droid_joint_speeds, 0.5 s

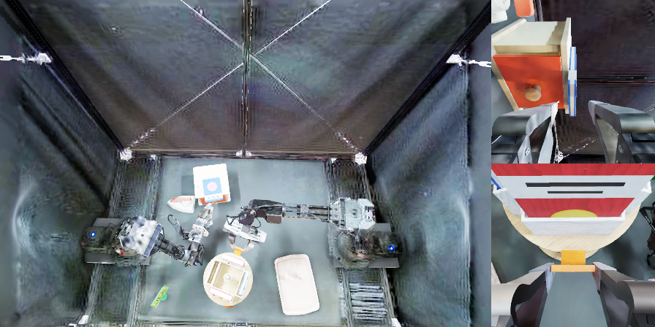R joints -7 17 -7 30 72 96, -47 14 191, -45 20 -87, 35 94 3, 37. L joints -17 27 44 86 90 109, 127 141 118, 97 -23 -1, 1 0 100, 35. Camera -224 9 1256, 44 -1 -90, 1 -100 2

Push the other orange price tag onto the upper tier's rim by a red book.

[0.00, 0.00, 0.00, 0.00, 0.00, 0.00, 1.00, 0.00, 0.00, 0.00, 0.00, 0.00, 0.00, 0.40]
